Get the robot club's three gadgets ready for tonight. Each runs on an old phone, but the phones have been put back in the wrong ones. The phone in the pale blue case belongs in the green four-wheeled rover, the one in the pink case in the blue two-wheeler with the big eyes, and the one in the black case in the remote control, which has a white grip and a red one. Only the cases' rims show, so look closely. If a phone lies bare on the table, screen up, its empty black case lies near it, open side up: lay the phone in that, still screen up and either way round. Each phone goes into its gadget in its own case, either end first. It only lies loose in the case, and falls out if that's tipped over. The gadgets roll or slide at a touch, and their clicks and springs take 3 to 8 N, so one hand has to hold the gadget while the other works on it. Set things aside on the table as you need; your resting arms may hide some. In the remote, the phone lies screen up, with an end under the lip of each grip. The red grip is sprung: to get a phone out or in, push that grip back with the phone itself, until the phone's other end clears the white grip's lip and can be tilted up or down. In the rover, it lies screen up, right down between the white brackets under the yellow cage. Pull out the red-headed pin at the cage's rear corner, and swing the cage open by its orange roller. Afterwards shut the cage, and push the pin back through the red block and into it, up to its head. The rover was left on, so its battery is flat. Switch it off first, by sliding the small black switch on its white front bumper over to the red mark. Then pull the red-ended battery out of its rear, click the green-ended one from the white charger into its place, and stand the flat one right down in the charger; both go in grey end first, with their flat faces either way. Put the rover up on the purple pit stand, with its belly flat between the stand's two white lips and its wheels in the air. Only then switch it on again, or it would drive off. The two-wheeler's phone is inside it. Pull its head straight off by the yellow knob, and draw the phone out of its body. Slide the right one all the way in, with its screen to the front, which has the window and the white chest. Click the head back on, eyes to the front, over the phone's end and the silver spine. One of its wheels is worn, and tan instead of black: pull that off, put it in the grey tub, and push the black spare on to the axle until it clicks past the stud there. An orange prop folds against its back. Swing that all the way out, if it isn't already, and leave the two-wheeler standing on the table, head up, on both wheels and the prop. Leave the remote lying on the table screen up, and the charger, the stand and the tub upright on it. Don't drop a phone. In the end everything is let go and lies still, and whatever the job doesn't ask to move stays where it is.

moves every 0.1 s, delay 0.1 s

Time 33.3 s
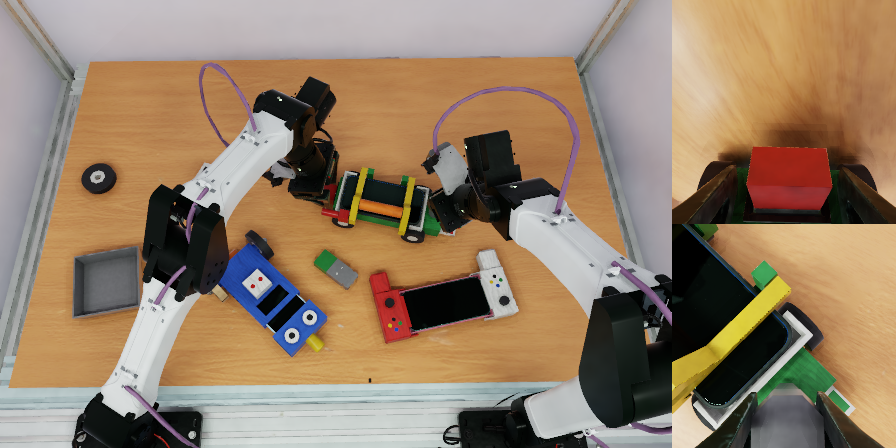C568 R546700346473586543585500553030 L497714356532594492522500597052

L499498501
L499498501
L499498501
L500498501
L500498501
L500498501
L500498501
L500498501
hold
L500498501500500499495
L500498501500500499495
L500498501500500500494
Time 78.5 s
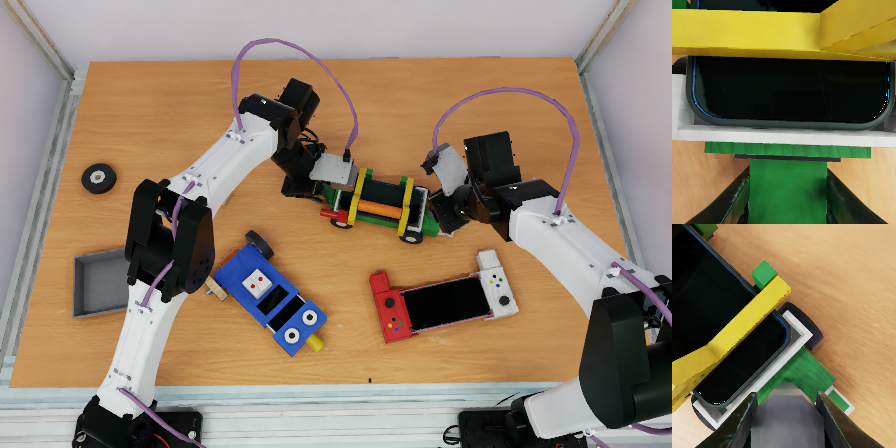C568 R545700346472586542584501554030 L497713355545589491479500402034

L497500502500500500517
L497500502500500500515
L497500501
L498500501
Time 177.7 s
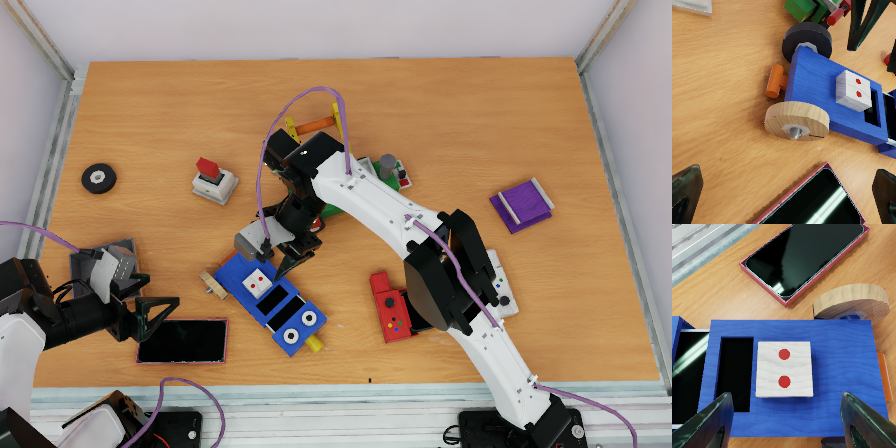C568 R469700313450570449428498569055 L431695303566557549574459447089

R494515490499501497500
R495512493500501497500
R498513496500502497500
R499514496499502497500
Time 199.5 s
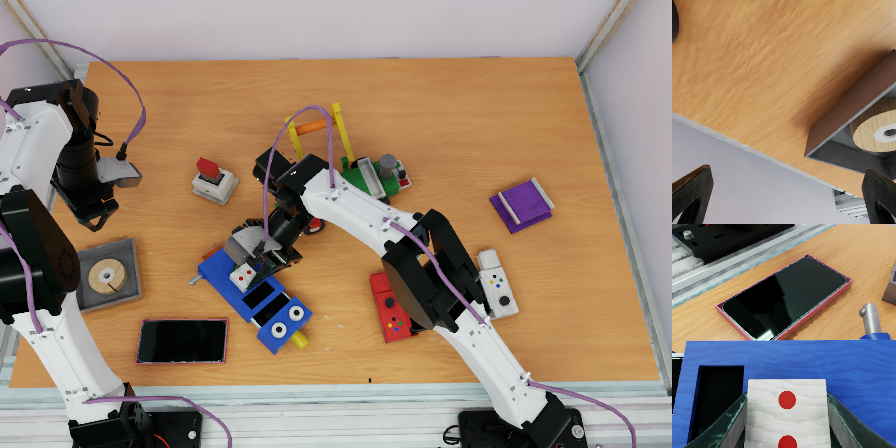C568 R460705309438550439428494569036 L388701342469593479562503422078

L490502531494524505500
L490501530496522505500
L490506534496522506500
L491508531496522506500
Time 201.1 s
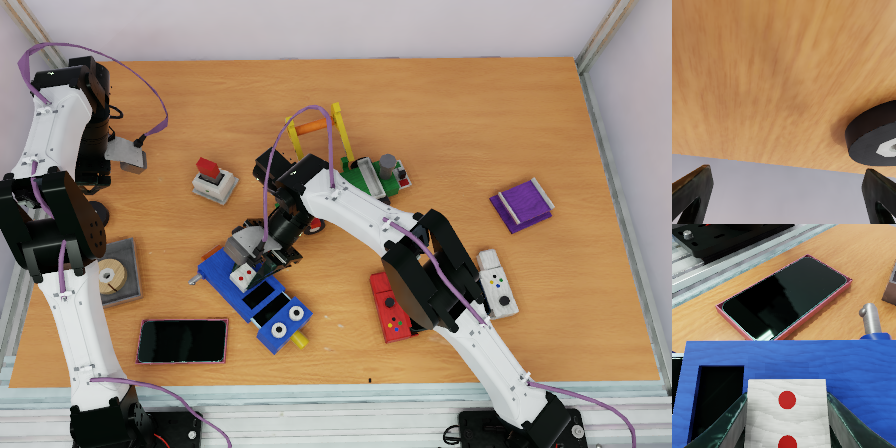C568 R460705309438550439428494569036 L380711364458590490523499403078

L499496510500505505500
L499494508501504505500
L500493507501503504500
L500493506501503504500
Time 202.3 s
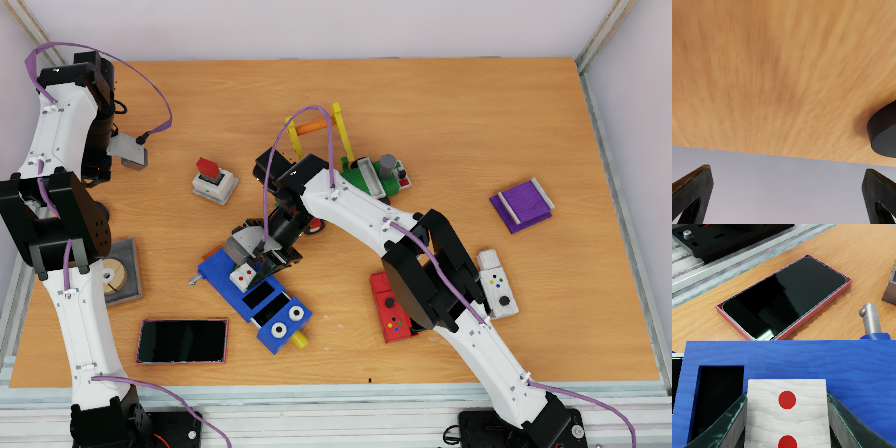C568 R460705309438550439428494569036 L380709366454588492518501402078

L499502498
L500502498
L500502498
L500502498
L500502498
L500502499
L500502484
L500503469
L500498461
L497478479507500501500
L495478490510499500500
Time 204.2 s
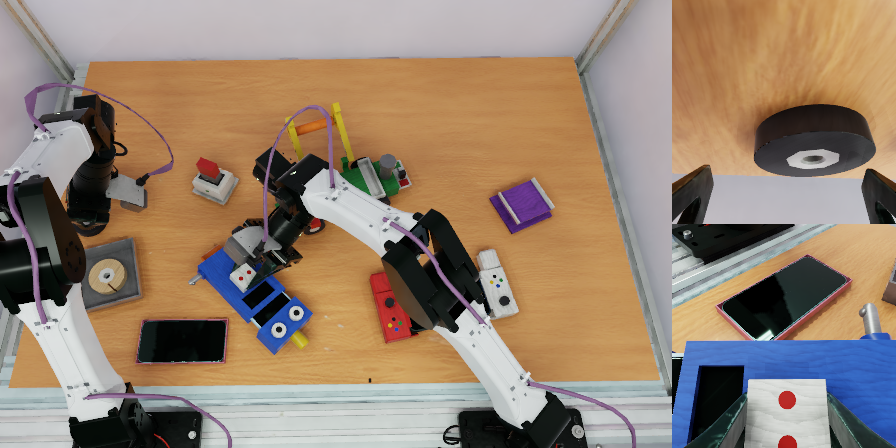C568 R460705309438550439428494569036 L382714345454588488517496402078

L496483494505499499500
L496484497505499500500
L497484500505499499500
L497485502505499499500
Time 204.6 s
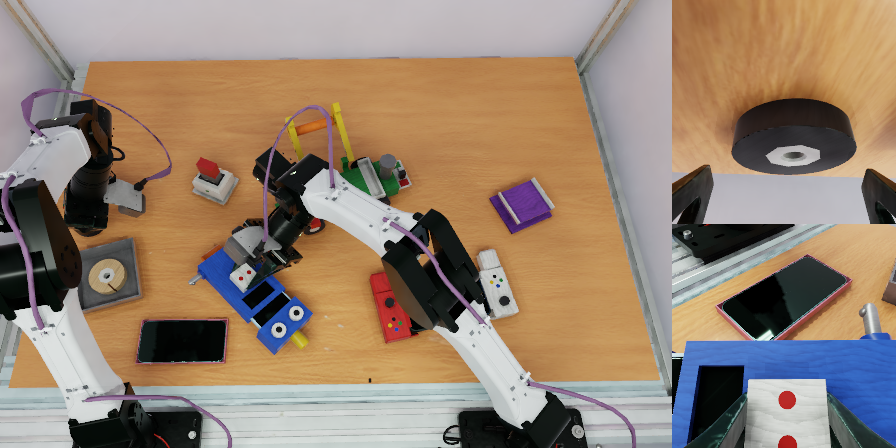C568 R460705309438550439428494569036 L381714344454588488518496402078

L497485502505499499500
L498485502505499499500
L498485502505499499500
L498486501505500499500
L499491501503500499500
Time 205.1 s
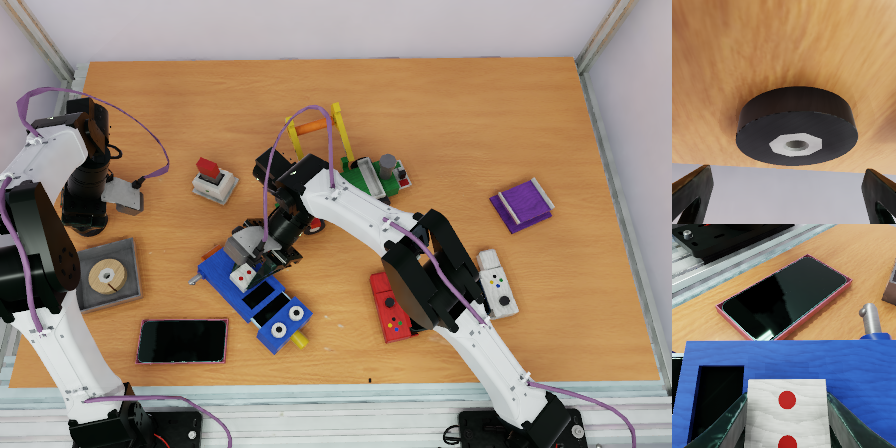C568 R460705309438550439428494569036 L380711344454588491519499402078

L501497500
L501503500
L501504500
L501504500
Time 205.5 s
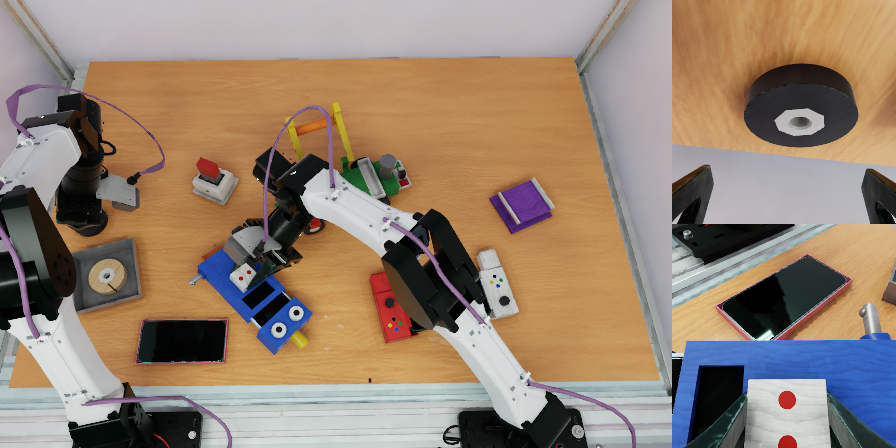C568 R460705309438550439428494569036 L380709344455589492518501402078

L501503500
L501503500
L500503500
L500503500
L501503500
L500503500
L500507498
L500510496
L500514495
L499517494
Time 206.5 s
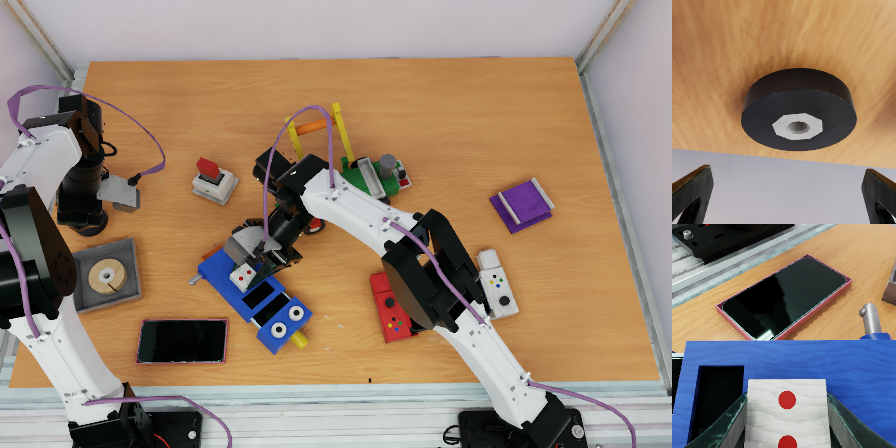C568 R460705309438550439428494569036 L381710344455589491518499402078

L499514496
L498512498
L498512499
L498514498
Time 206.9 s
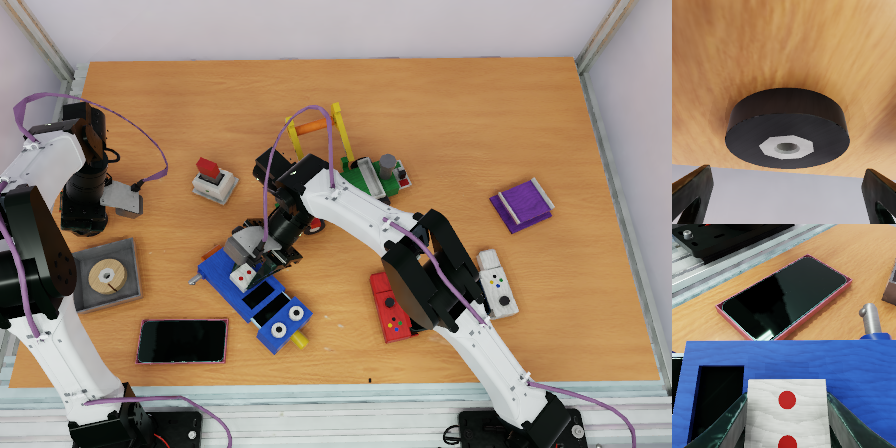C568 R460705309438550439428494569036 L381713343455589491518500402078

L499515498
L499515498
L498512498
L498509498
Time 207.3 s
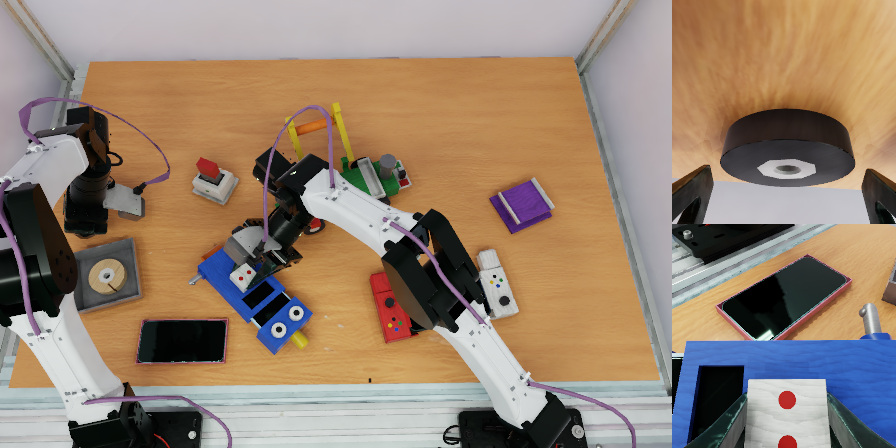C568 R460705309438550439428494569036 L381716343455589491518500402078

L499507498
L499506497
L499505496
L499504497
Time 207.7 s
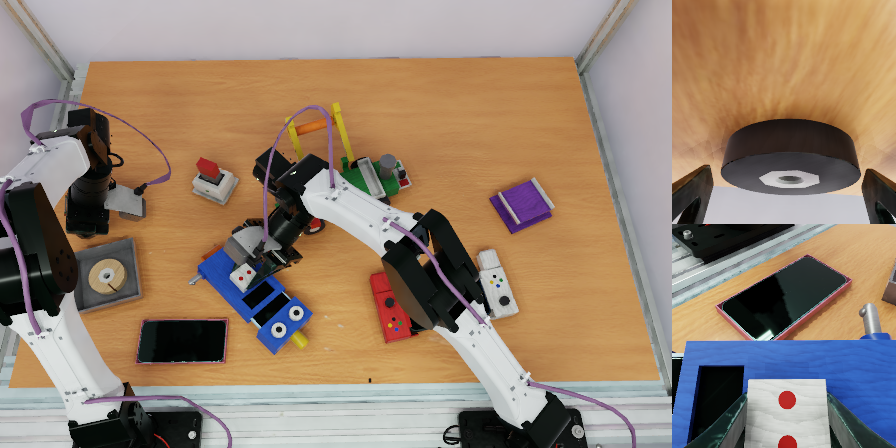C568 R460705309438550439428494569036 L381717343455589491518499402078

L498502498
hold
hold
hold
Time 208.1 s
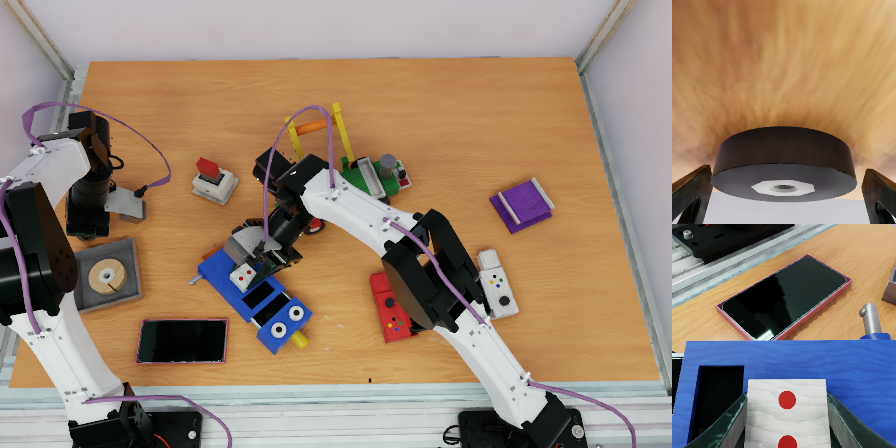C568 R460705309438550439428494569036 L380718342455589491518499402078

hold
hold
L500500500500500501471
L500500500500500501471
L500500500500500501482
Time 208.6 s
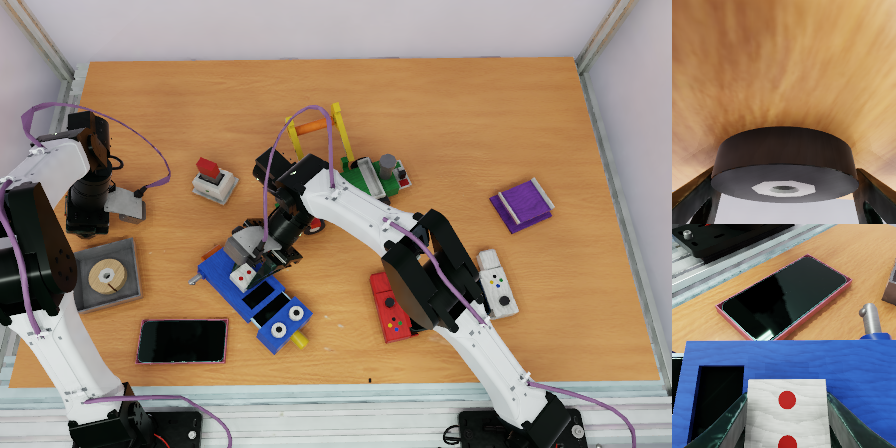C568 R460705309438550439428494569036 L380718342455589491518500402064

L501500500500500500486
L501500500500500500486
L501500500500500500486
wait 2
L500490500
L500481500
L502470499
L503460499502499499490
L507454498504498497490
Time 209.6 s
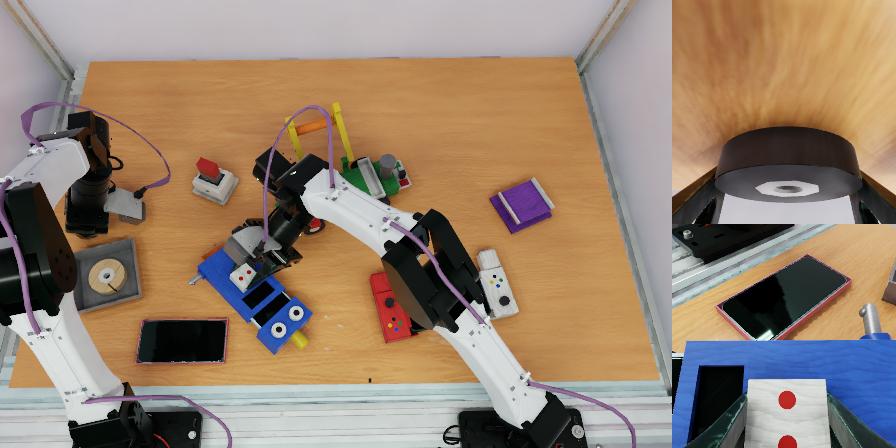C568 R460705309438550439428494569036 L380717341455589489518497402064

L510449497507497494490
L513453496508496492490
L515460495509495491490
L518469492509494489490
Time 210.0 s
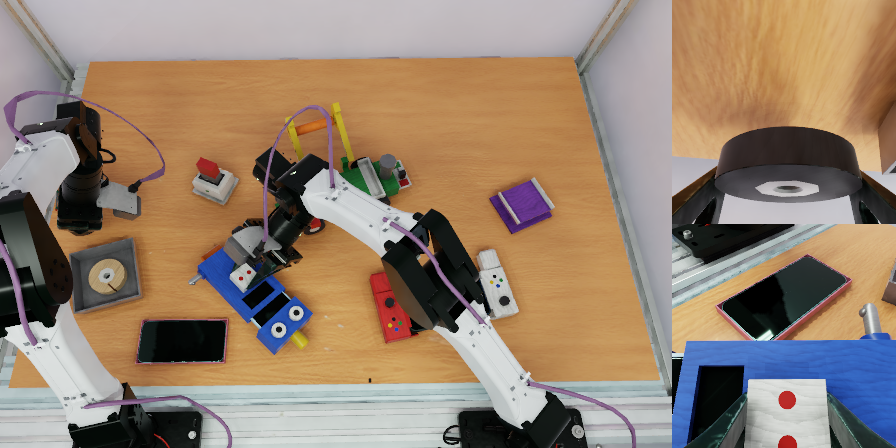C568 R460705309438550439428494569036 L383707340460591492520500402064

L520474489510493487490
L525477484510492484490
L527479480511491482490
L531481478513489479490
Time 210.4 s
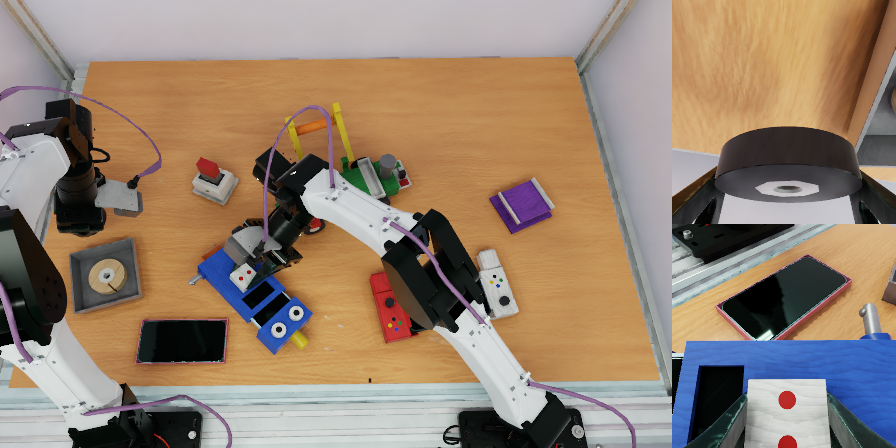C568 R460705309438550439428494569036 L388704336470595496525503403064

L535482477514488477490
L535483481515488477490
L535484486516489477490
L533486490516490479490
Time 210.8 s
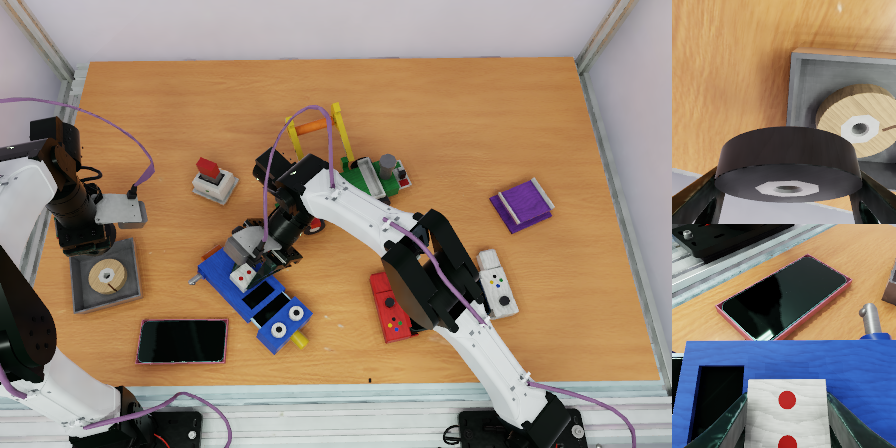C568 R460705309438550439428494569036 L398702325490600502536505407064

L531487492515490480490
L529486495515490480490
L528486496515490480490
L528486495515491480490
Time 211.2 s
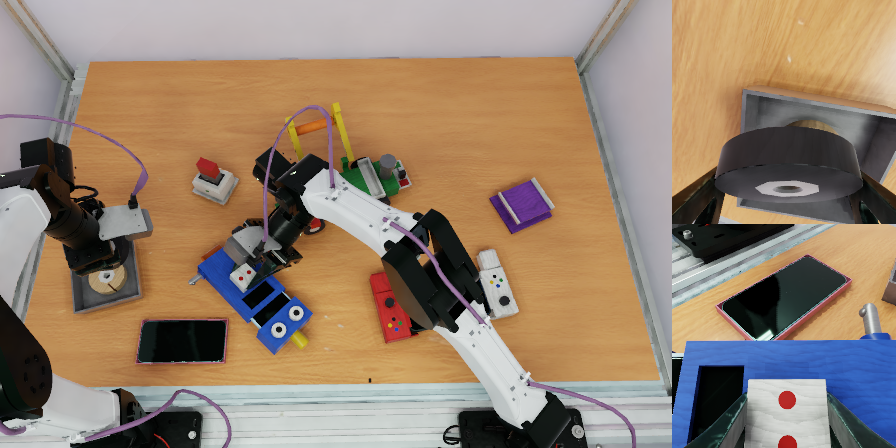C568 R460705309438550439428494569036 L405701320505599510545507411064

L529486495515491481490
L529485496515491481490
L529485496515491480490
L532485494516490478490
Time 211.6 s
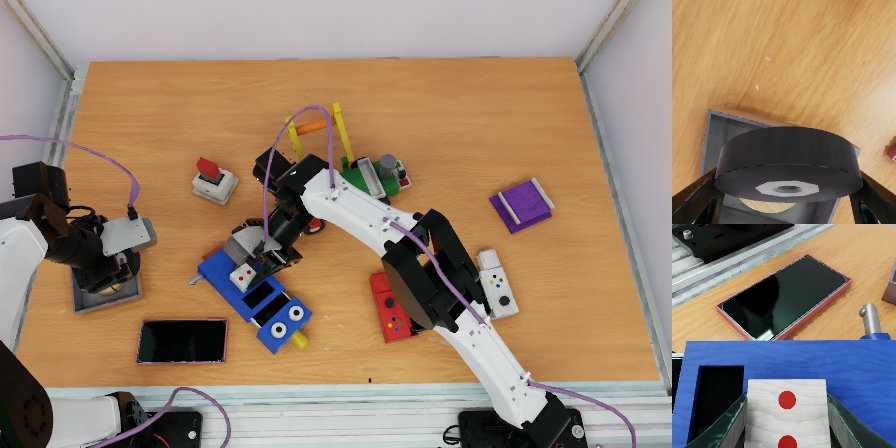C568 R460705309438550439428494569036 L411701315516597518551507415064

L535485492517490476490
L537484491518490475490
L537483493518490474490
L534484496518490475490
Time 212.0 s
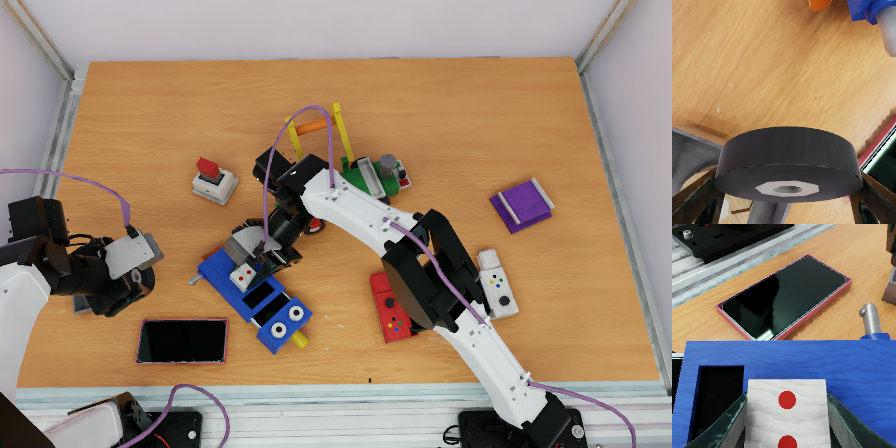C568 R460705309438550439428494569036 L420701308530591530561506421064

L532486497516491476490
L528487500515493479490
L525488502514494481490
L521489504513495483490
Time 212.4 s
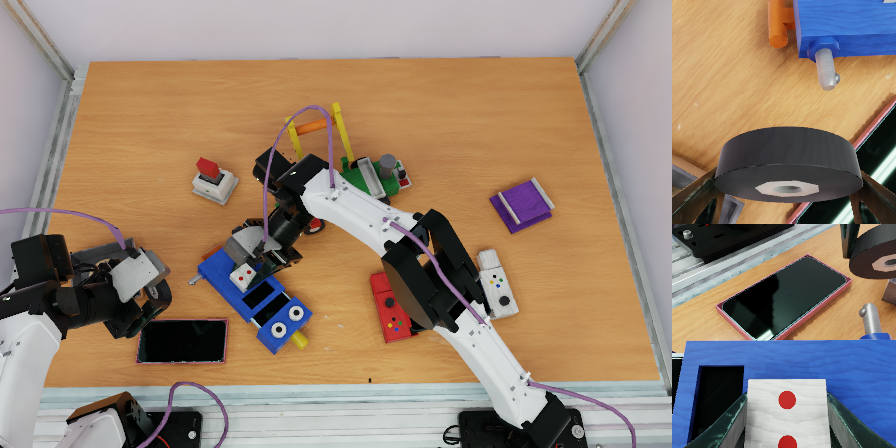C568 R460705309438550439428494569036 L427702303540582541568503427064

L518491505512496485490
L516494506511496486490
L515496506511497488490
L513497506511498489490
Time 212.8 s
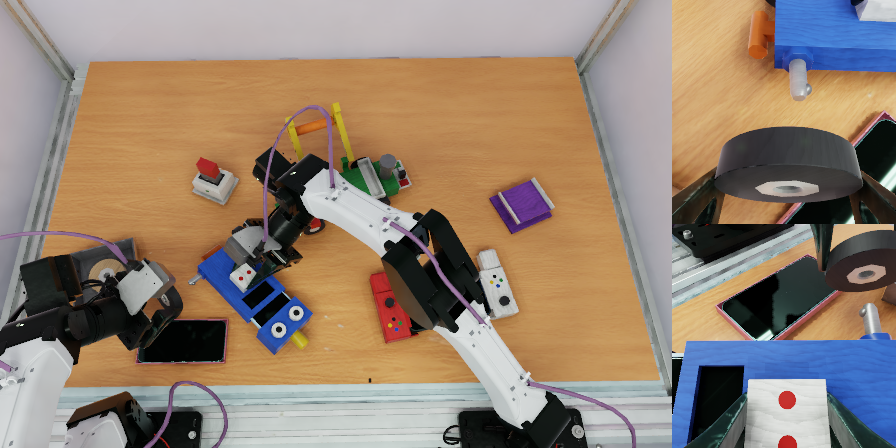C568 R460705309438550439428494569036 L431705301545576546572500430064

L511492509510499491490
L511489512510500492490
L511488515509500493490
L511488513509501493490
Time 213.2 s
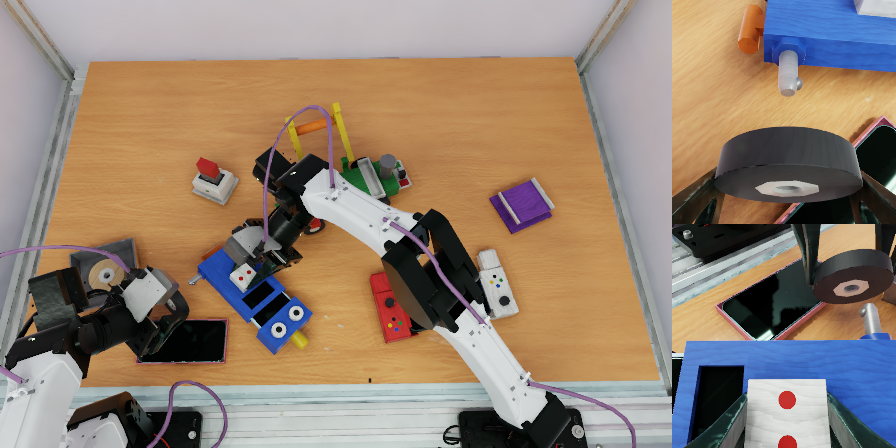C568 R460705309438550439428494569036 L432708301546574550574499433064

L512487513508502494490
L512487514507502494490
L514487514507503495490
L513489514506503495490
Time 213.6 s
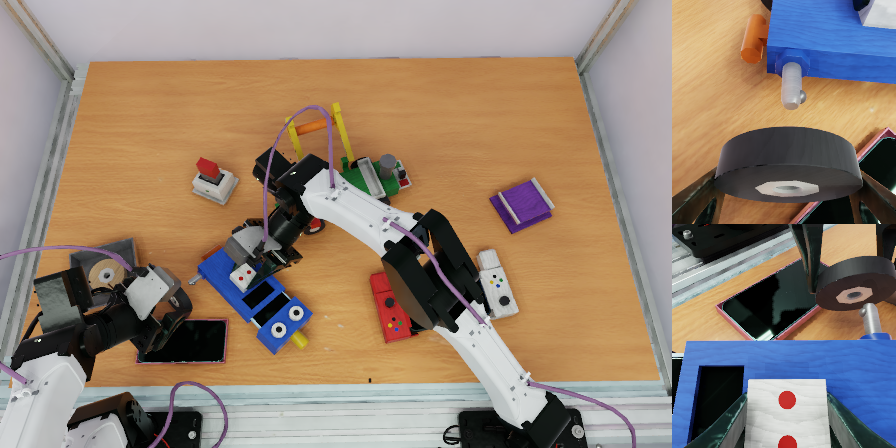C568 R460705309438550439428494569036 L434707303547572551574499432064

L511489511505502495490
L507490510505501496490
L506489508505501496490
L506490508505501497490
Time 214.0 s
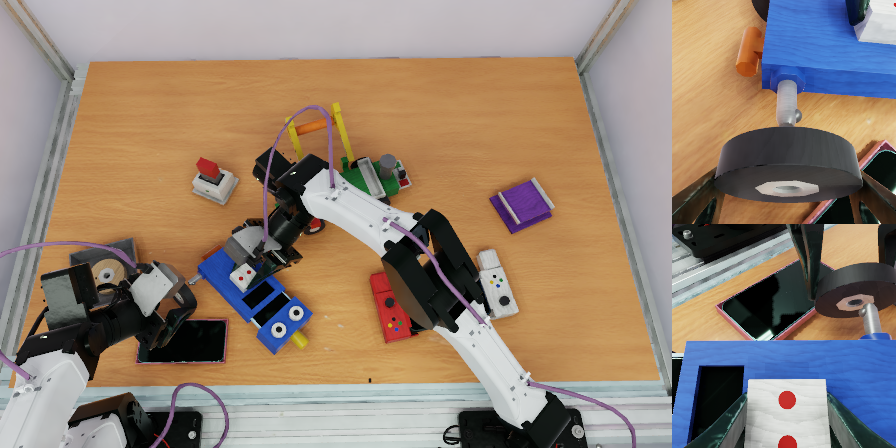C568 R460705309438550439428494569036 L435707304548571551574499433064

L506490507505502497490
L506490507505502497490
L504490506505502497490
L504491505504502497490
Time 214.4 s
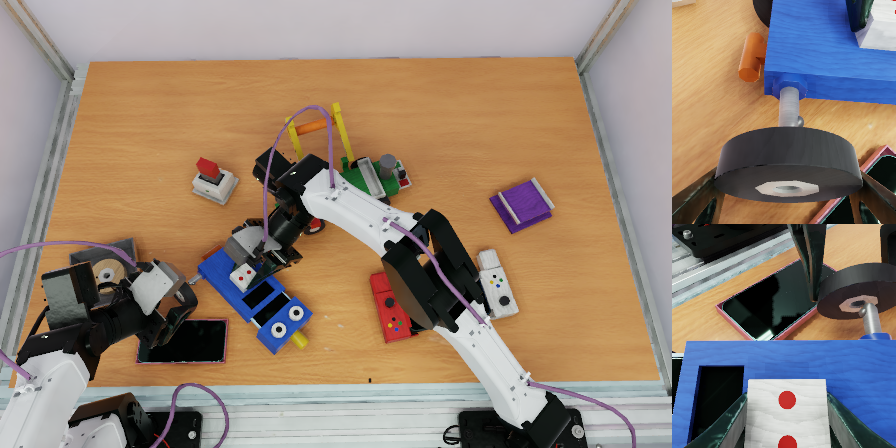C568 R460705309438550439428494569036 L435707305549570552574499432064

L504493503503502498490
L503494503502501498490
L502496502
L501497502
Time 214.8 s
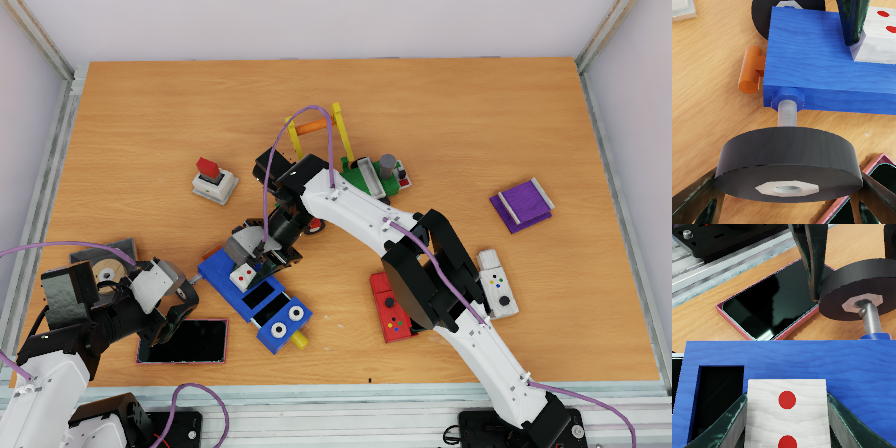C568 R460705309438550439428494569036 L436705305551568553573499432064

L500498501
L499498501
hold
hold
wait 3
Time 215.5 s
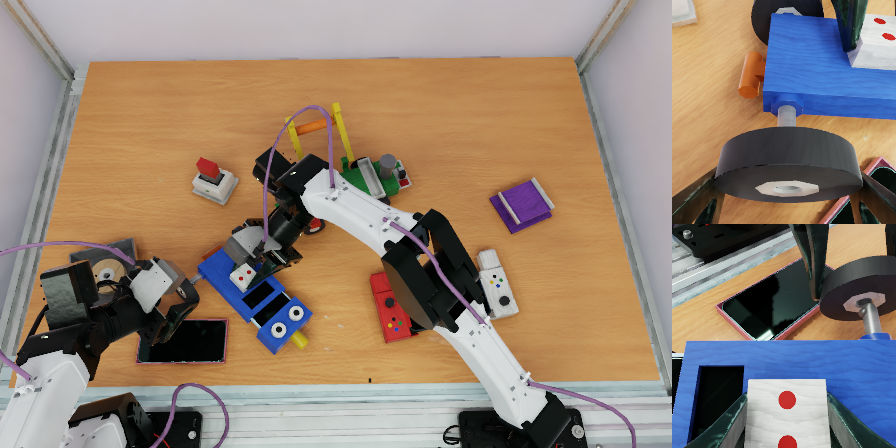C568 R460705309438550439428494569036 L436705305551567554573499432064

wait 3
L502501499
L503501500500501499490
L505501502
L506502504
L508503505
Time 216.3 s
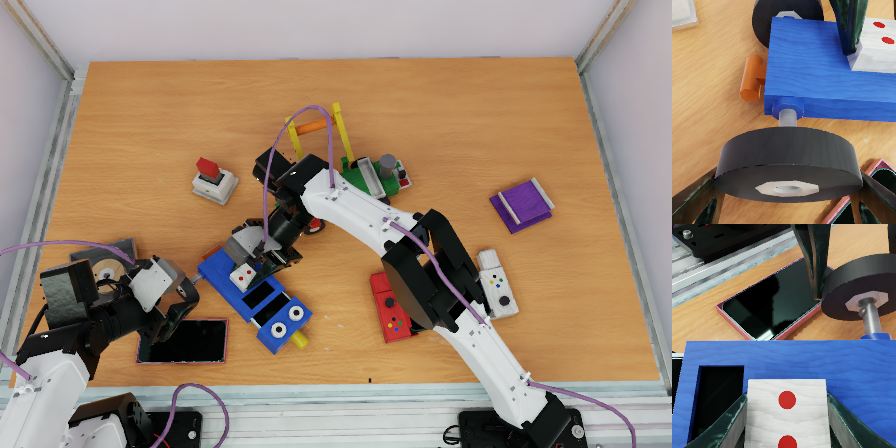C568 R460705310438550440428494569036 L438705306552567553572499431064

L507504507
L504504506
R499499498 L503503504
R498499497 L503502503
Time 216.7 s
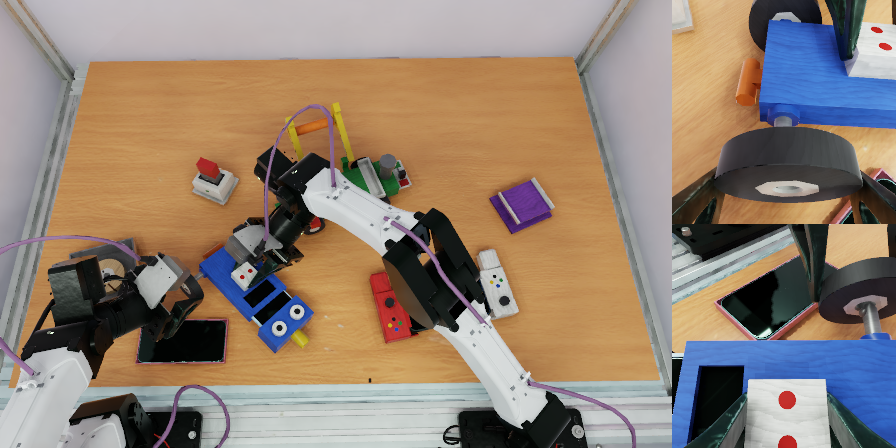C568 R460705310438550440428494569036 L438705307551567553573499431064

R498499498 L503503502
R498499498 L503503501
R498499498 L503503501
R498499498 L502503500
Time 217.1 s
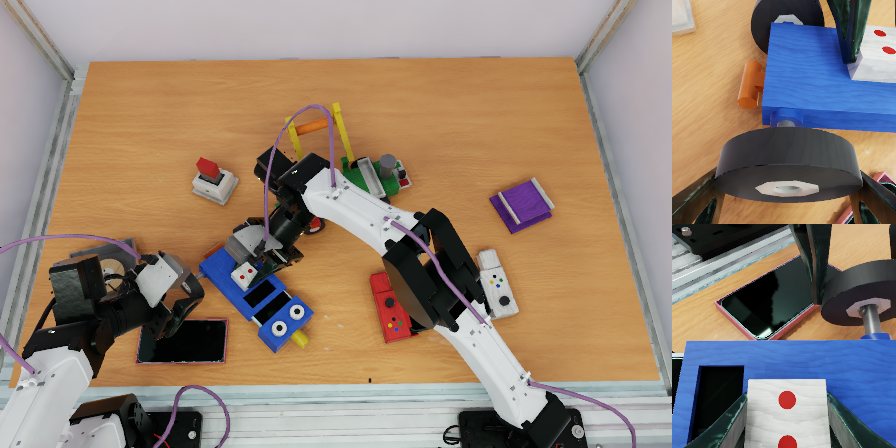C568 R460705310438550440428494569036 L438705308551567554573500431064

R498499498 L502502499
R498499498 L502502499
R499499498 L501502499
R499499498 L501501499
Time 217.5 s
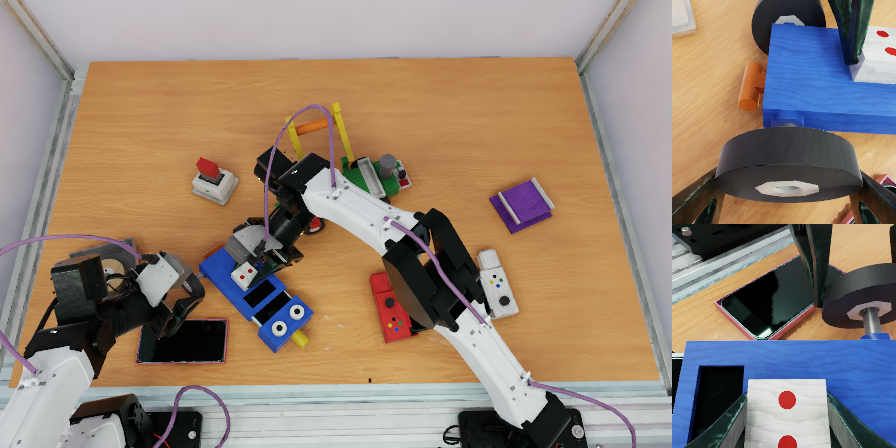C568 R460705310438550440428494569036 L439705308551567554573500431064

R499499498 L501501498
R499499498 L501501498
R499499498 L501501498
R499499498 L501501498
R499499498 L501501498
L501501498
R499499498 L503502502
L506502506500501498490
R497495495499499502490 L509499509502502498490
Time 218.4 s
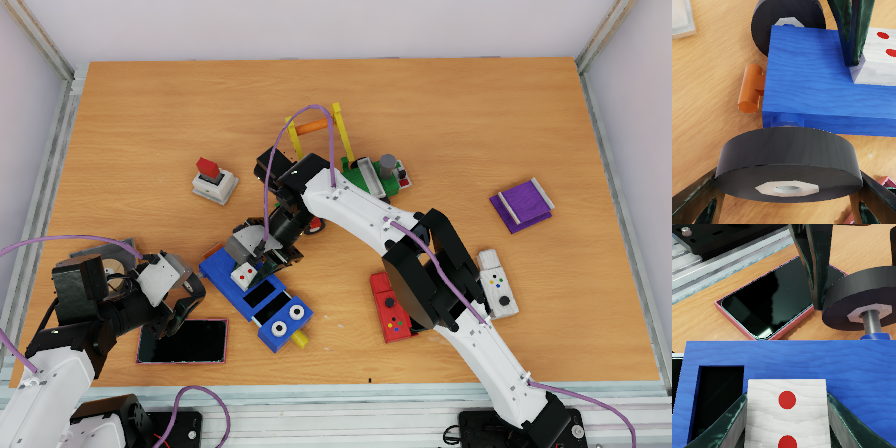C568 R460705310438550440428494569036 L440706309552566554572500431064

R494492491498498504490 L510496511504502498490
R492489488497497505490 L509493510505502498490
R491486486497496507490 L507490511506502498490
R489483484497495509490 L507486512508504498490
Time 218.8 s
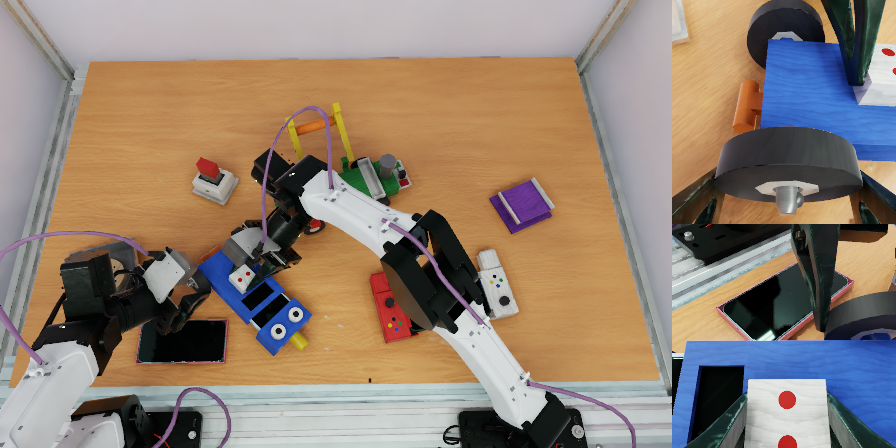C568 R459705309438550439428495569036 L441706310553566554572499431064

R487480481497494510490 L508484513509505498490
R487480481497494510490 L508484513509505498490
R487480481497494510490 L508484512509505498490
R490484487498496508490 L507487511508504499490
